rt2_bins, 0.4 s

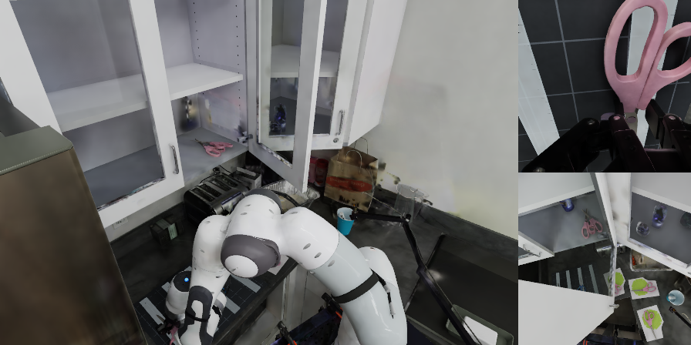R 459 397 20, 27 18 -95, -24 96 11, 28. Camera -211 460 1067, 71 -46 -54, -55 -84 0

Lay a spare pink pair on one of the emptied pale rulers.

0 128 128 128 128 128 128 255
